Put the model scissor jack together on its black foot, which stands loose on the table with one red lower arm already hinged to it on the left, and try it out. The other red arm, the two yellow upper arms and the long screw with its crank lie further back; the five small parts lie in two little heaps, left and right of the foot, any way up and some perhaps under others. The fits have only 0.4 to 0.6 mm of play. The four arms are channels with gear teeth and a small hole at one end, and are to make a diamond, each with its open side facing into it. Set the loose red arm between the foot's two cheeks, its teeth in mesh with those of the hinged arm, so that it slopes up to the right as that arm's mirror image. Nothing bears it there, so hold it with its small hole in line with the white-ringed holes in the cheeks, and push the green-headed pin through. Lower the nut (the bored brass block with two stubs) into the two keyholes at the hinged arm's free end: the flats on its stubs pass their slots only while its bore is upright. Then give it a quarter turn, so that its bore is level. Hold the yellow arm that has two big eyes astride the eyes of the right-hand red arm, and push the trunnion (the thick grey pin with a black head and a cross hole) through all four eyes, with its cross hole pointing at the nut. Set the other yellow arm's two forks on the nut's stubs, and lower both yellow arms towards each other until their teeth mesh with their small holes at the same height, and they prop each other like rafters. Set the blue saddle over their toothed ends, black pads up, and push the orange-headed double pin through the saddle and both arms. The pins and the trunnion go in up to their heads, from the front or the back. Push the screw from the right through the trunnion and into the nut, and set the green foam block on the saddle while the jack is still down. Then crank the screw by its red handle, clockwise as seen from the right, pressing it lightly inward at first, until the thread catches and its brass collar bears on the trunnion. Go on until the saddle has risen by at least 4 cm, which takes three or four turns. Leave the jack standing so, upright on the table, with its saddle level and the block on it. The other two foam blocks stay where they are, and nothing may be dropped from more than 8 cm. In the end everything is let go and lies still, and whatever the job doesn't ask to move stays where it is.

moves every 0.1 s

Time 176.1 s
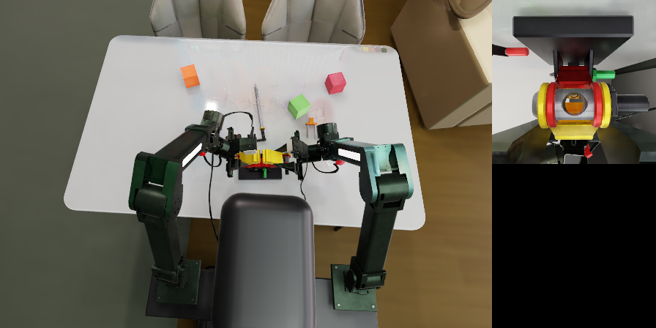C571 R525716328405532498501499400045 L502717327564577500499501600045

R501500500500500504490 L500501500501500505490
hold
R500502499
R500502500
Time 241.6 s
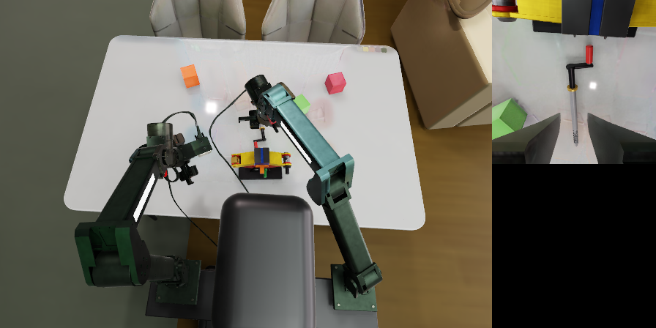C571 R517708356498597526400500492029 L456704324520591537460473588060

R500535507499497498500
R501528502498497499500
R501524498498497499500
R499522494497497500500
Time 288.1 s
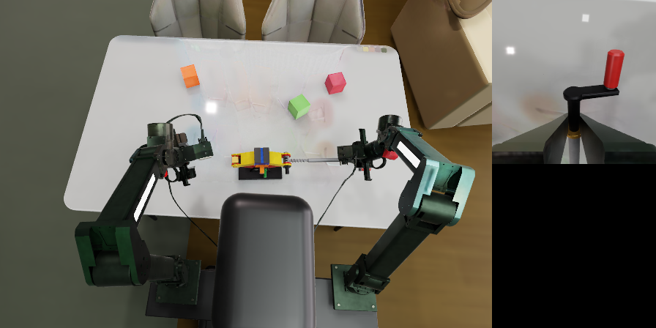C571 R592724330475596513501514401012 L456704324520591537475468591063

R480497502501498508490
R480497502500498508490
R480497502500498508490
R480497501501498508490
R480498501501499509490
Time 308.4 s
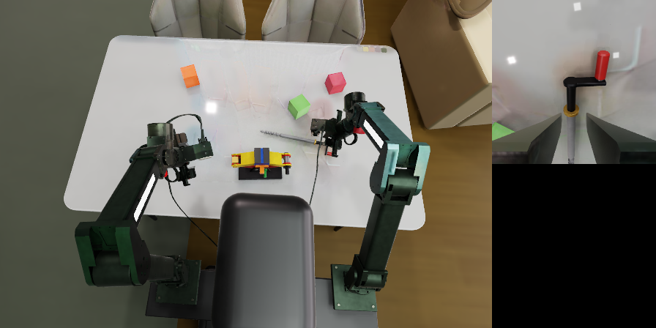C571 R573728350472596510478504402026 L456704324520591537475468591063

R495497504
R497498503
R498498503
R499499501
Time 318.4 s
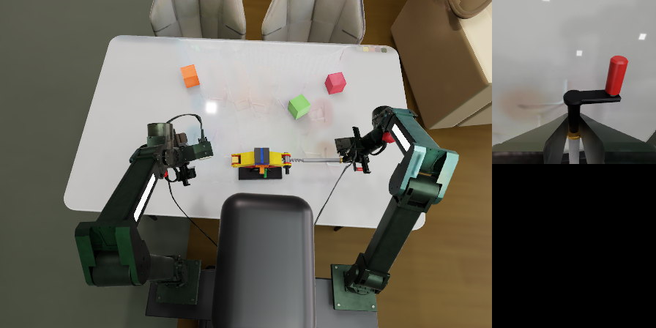C571 R588725330464592487502487401012 L456704324520591537475468591063

R499499501
R499499501
hold
hold
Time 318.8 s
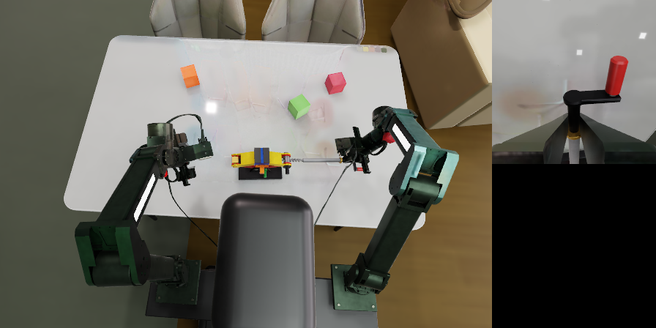C571 R588725330463592487502487401012 L456704324520591537475468591063

hold
hold
R506501500500500497490
R508502499500500496490
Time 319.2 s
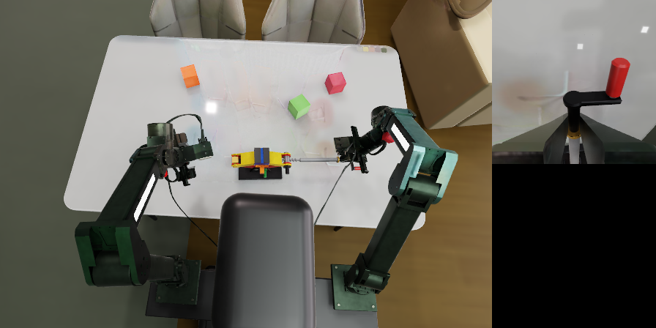C571 R585724330460591488502488401012 L456704324520591537475468591063

R508502500500500496490
R515502500500500497490
R522502500
R524503500
R521503499500500498490
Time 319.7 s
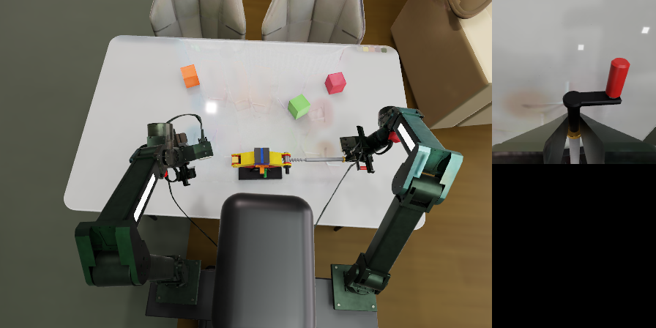C571 R591724330460591489501488401012 L456704324520591537475468591063

R516503499
R510503498
R508503498499498499490
R510503498
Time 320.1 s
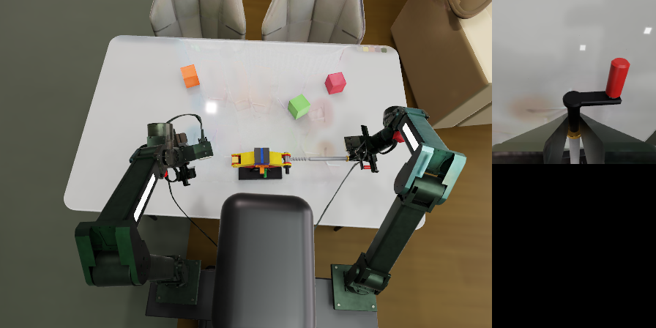C571 R594724331460591490501489401012 L456704324520591537475468591063

R512503497
R511503496498499500490
R509503496
R505503495
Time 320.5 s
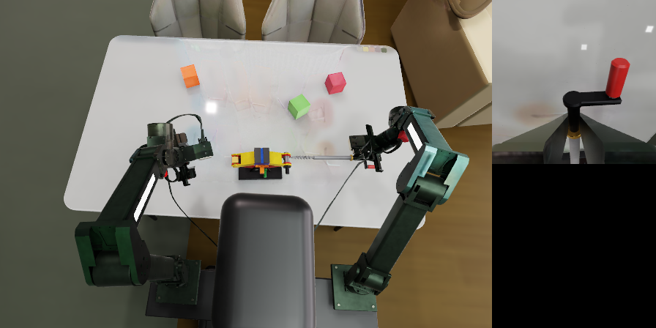C571 R598725332459591490500489401012 L456704324520591537475468591063

R502502494498498499490
R500502494498498499490
R500502494498498499490
R500502494498498499490
R501502494498498499490
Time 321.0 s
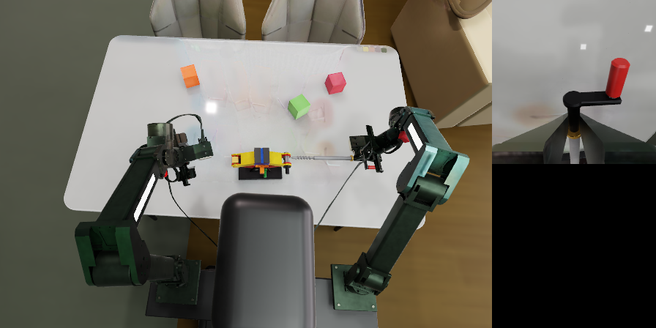C571 R598725331459591490500489401012 L456704324520591537475468591063

R501501495
R501501496
R501501497
hold
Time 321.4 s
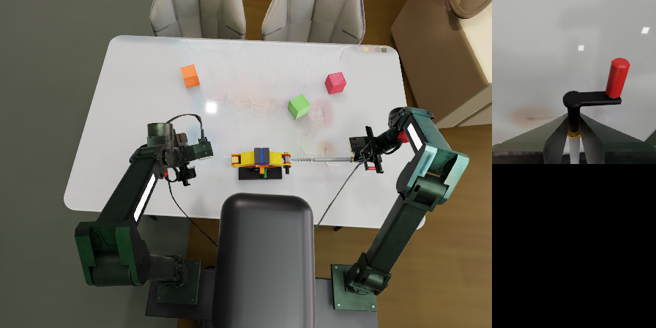C571 R598725331460591488501488401012 L456704324520591537475468591063

hold
hold
hold
R500499501500499498490
R500498502501498496490
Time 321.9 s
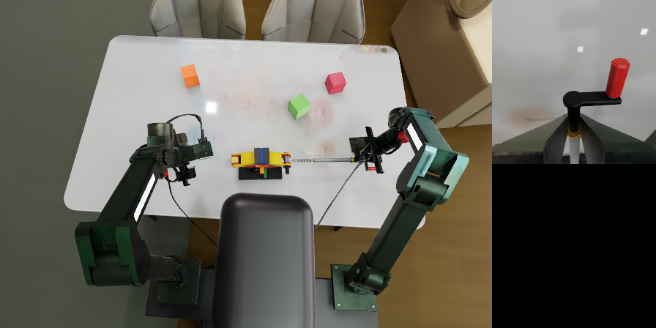C571 R598725330461591487502487401012 L456704324520591537475468591063

R501498502501499496490
R500498502
R501500502
R501500502
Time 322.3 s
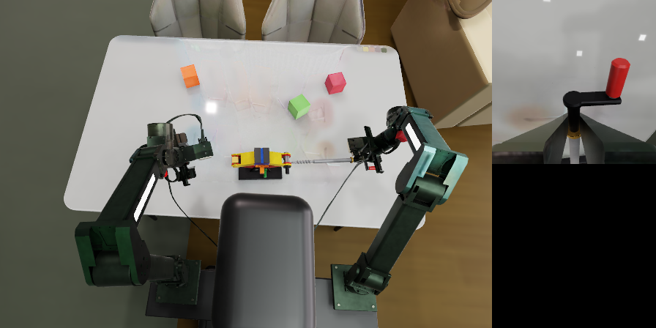C571 R598725330463592487503487401012 L456704324520591537475468591063

R501500502
R501499502
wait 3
R499500501
R498500501
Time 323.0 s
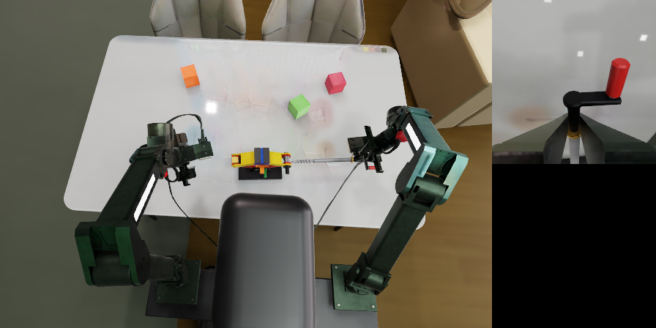C571 R598725331464592488502488401012 L456704324520591537475468591063

R498500500
R497500500
R494500499
R492500498
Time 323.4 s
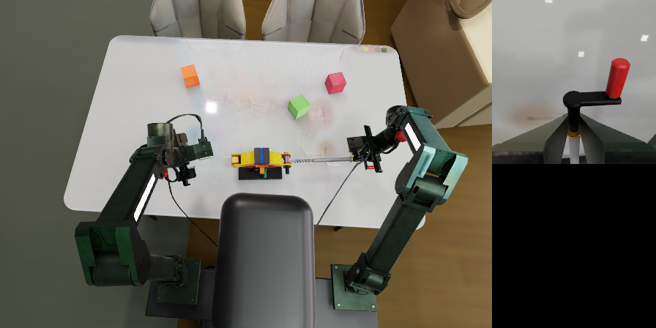C571 R597725331464593488502488401012 L456704324520591537475468591063

R491500499
R491501500
R491502501
R491502501
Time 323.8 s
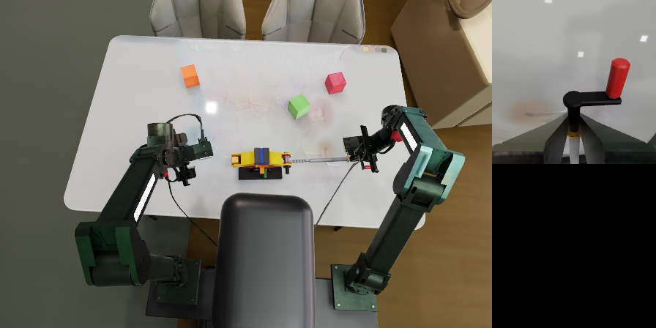C571 R594725331464593488503488401012 L456704324520591537475468591063

R490501500
R490500499
R490499499
R490499499
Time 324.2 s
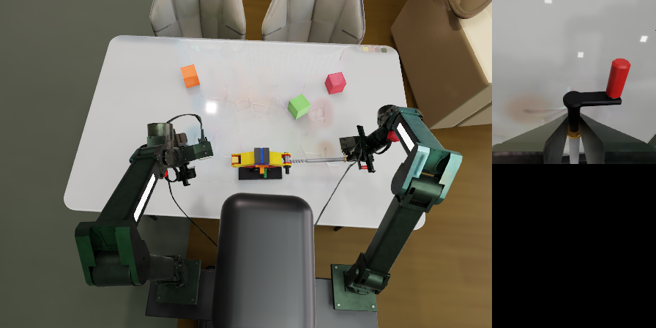C571 R592725331465593488503488401012 L456704324520591537475468591063

R490499499
R490499499
R489500500
R490500500
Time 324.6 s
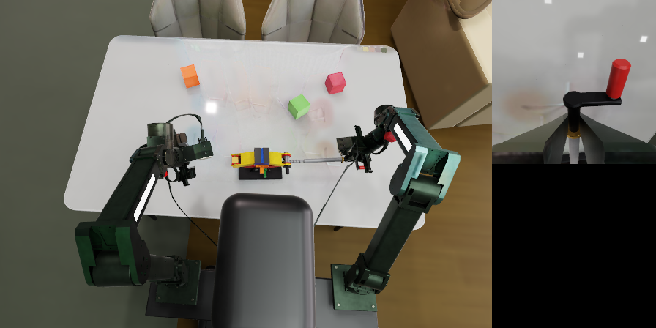C571 R589724330465593488502488401012 L456704324520591537475468591063

R492500500
R494500500
R495500500
R495500500
R495500500
R495500500
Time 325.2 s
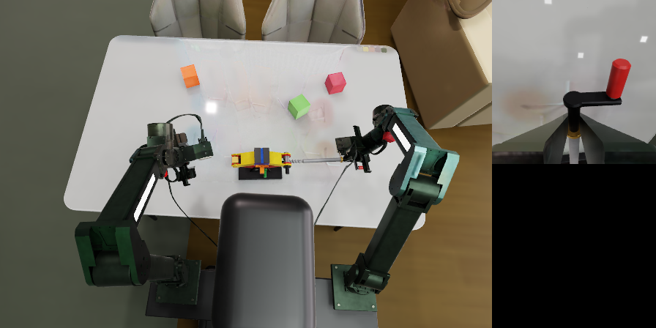C571 R589725330466593488502488401012 L456704324520591537475468591063

R495499500
R496499500
R496499500
R497499500
R497499500
R497499500
R498499500
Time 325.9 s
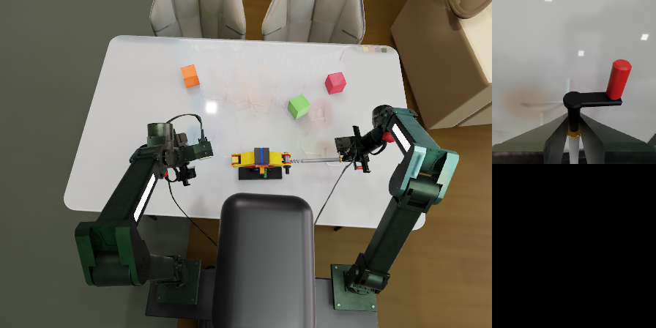C571 R588725330464593488502488401012 L456704324520591537475468591063

hold
hold
hold
hold
R508500500
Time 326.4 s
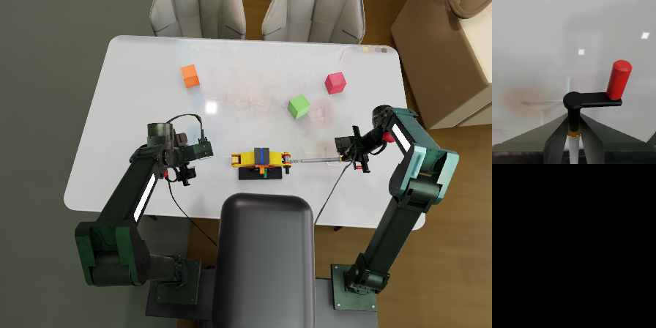C571 R587724331463592488502488401012 L456704324520591537475468591063

R515499500
R514500500
R515502500
R515503500
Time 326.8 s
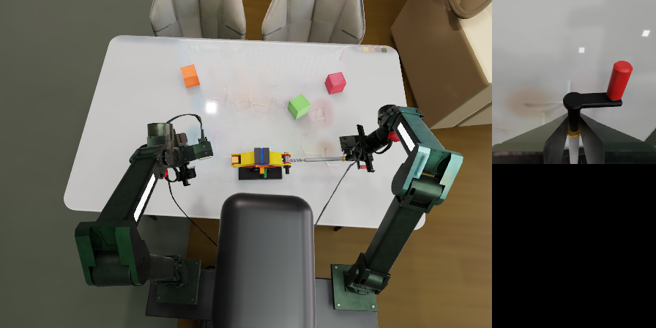C571 R591723331462592489502489401012 L456704324520591537475468591063

R516503500
R514503499
R512504499
R512504499
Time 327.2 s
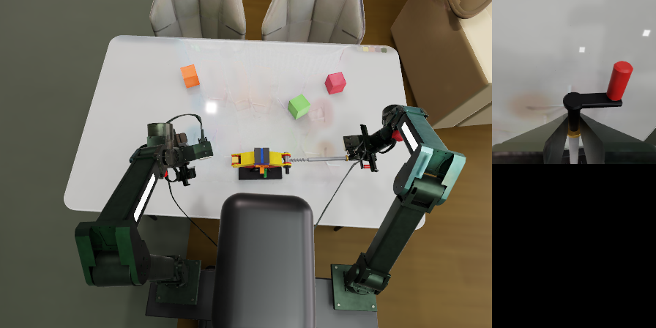C571 R593723331461592489502489401012 L456704324520591537475468591063

R515504499
R516504499
R515504499499500497490
R512504499499500497490
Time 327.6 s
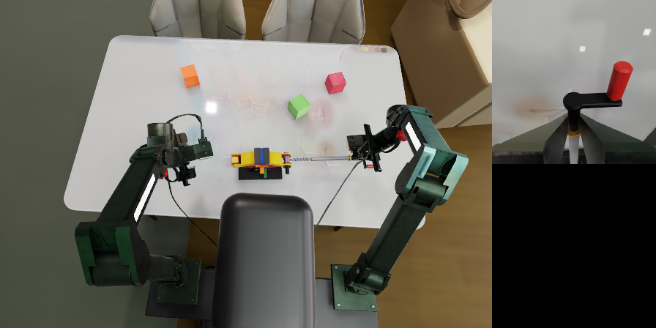C571 R596723331460591489501489401012 L456704324520591537475468591063

R509505499499499496490
R508505498499499496490
R508505498499499496490
R508505499499499496490
R508505499499499496490
R508504499499500496490
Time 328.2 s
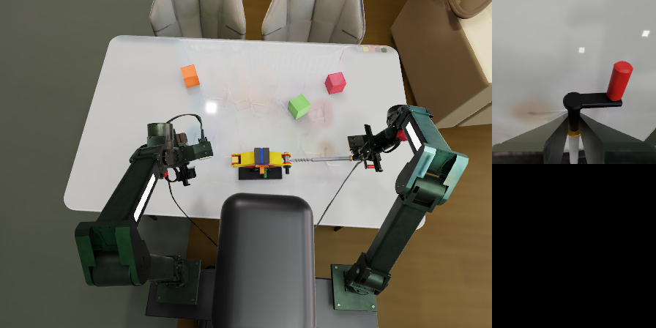C571 R596723331461591489502489401012 L456704324520591537475468591063

R506503499
R503502500
hold
hold
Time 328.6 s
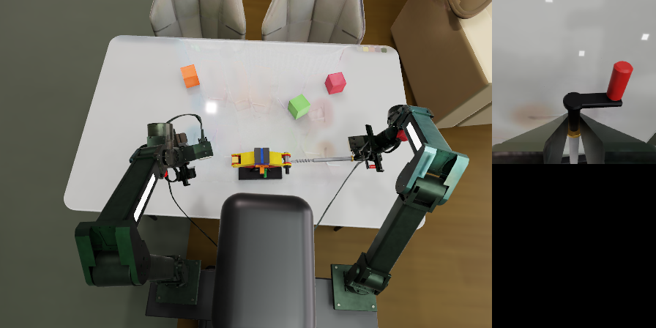C571 R598724331463592489502489401012 L456704324520591537475468591063

hold
R500500499500500505490
R501500499500500510490
R501499499500501510490
R499498499500500506490
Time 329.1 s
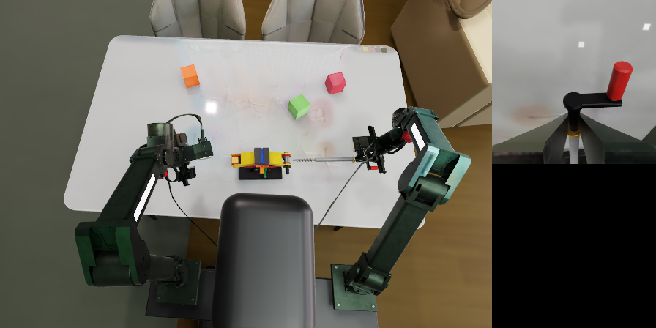C571 R599725331457589489501488401012 L456704324520591537475468591063

R497497501
R496497501
R496498501
R497498500
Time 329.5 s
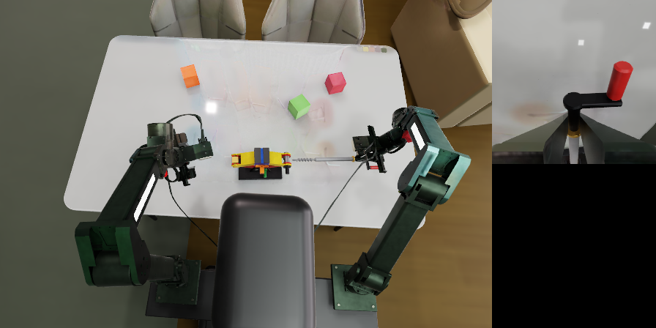C571 R599724331456589488502488401012 L456704324520591537475468591063

R498498500
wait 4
R499500500
R498500500
R497500501500500499490
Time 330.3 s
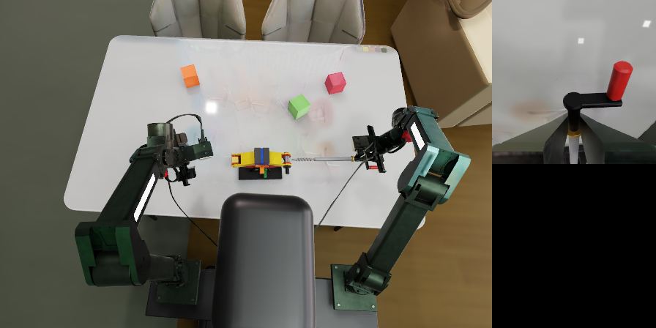C571 R598724331455588488503488401012 L456704324520591537475468591063

R496501500
R495500499
R494498498
R494498500
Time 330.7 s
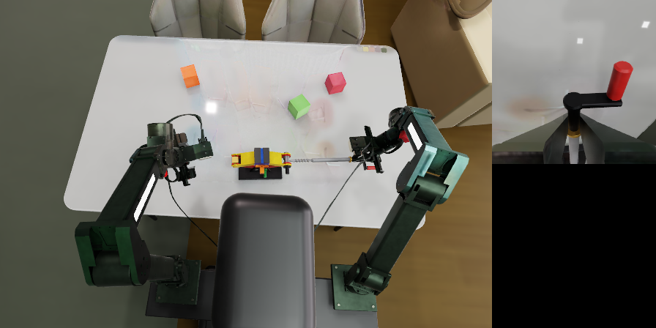C571 R596724330455588488504488401012 L456704324520591537475468591063

R494500502
R493502503
R492502503
R492501502
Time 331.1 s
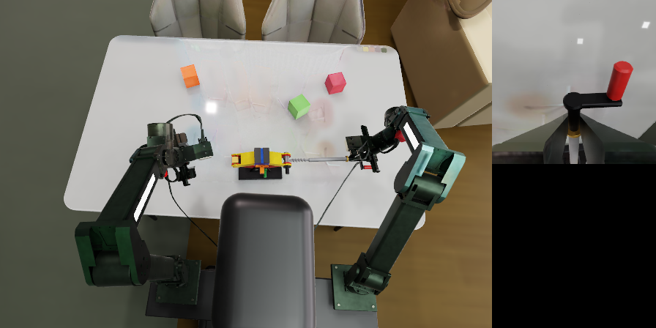C571 R593724331455589488504488401012 L456704324520591537475468591063

R492499500
R493498499
R493497499
R493497499
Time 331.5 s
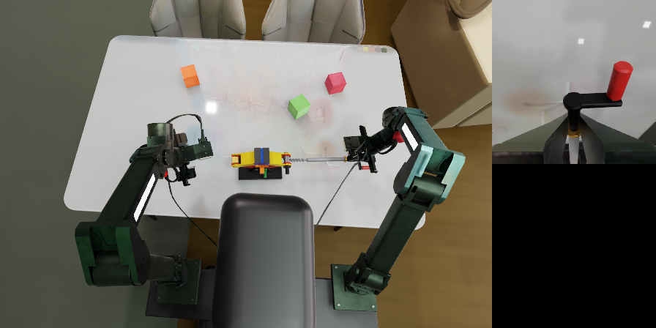C571 R592724330456589488503488401012 L456704324520591537475468591063

R490499500
R487500501
R489501501
R496501501
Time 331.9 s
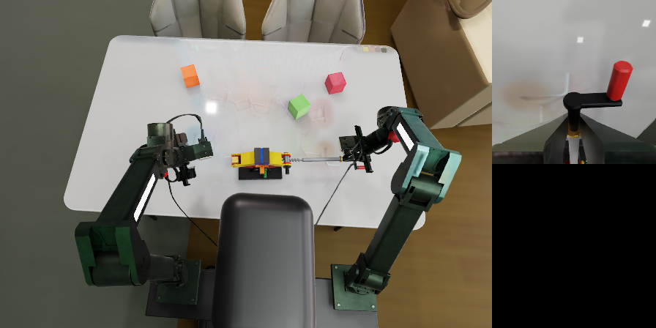C571 R588724330455589488504488401012 L456704324520591537475468591063

hold
hold
hold
R486500501
R473499501502501499490
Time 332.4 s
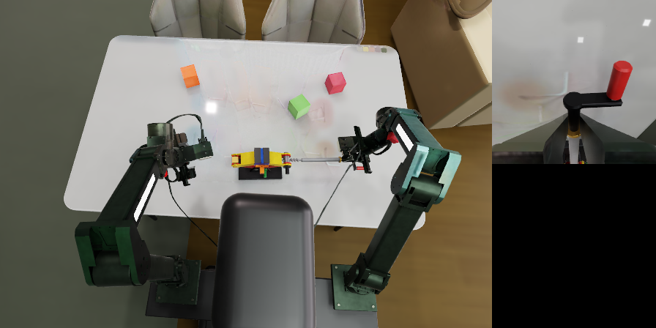C571 R585724330455589488503488401012 L456704324520591537475468591063

R462499502
R463498501
R465499501502501500490
R466499501
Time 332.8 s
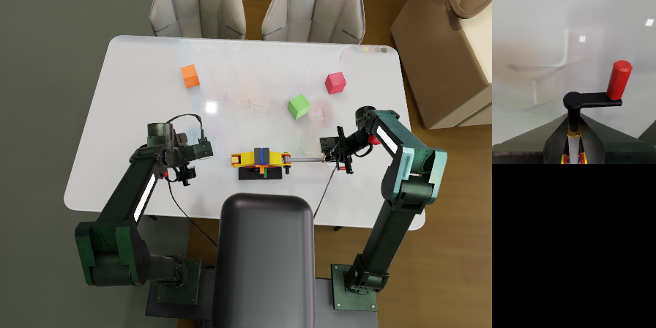C571 R573724330456589489503490401012 L456704324520591537475468591063

R465498502
R464498501502501501490
R466498501
R468498502
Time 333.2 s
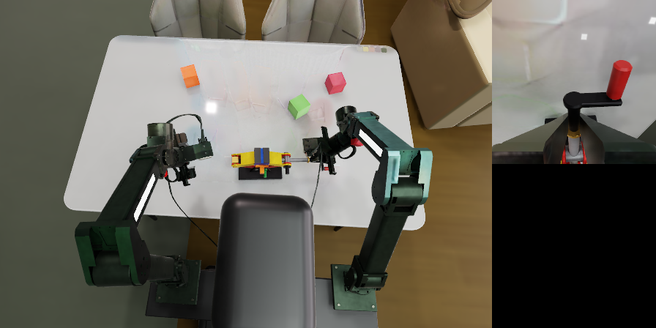C571 R557723329456589490504491400012 L456704324520591537475468591063

R479498502502501501490
R484498502
R486499502
R489499503
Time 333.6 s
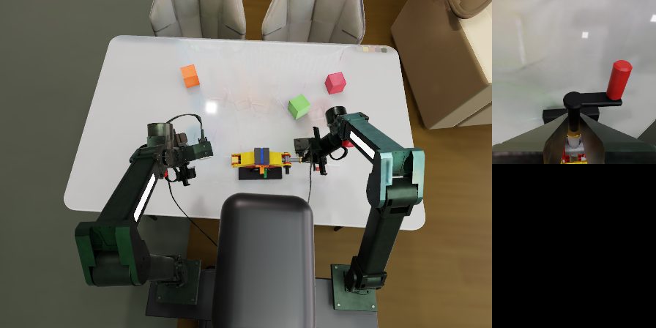C571 R551723329456589491503492400012 L456704324520591537475468591063

R490498503
R491498503
R493499503
R493498503
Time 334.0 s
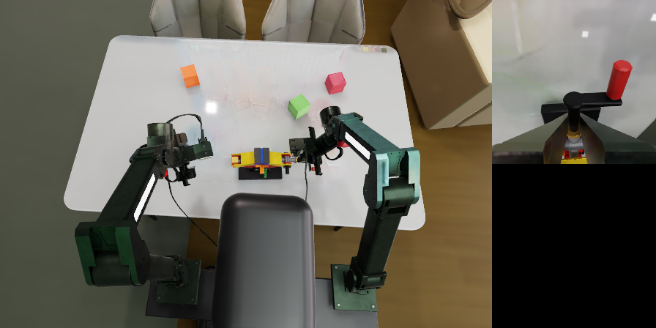C571 R548723329456589491503492400012 L456704324520591537475468591063

R494498503
R496499503
R494499503
R493498503
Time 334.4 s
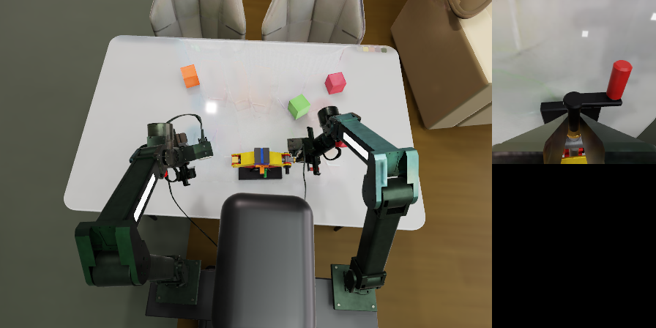C571 R546723329456589491503491400012 L456704324520591537475468591063

R492498503
R492499503
R493499503
R494499503
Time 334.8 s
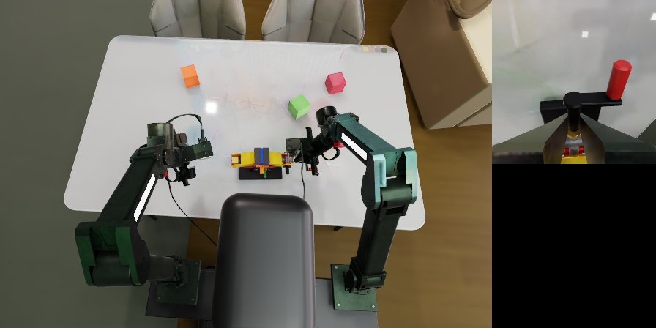C571 R545723329456589491502491400012 L456704324520591537475468591063

R494498502
R494498502
R494498502
R494498502
R494498502
R494498502
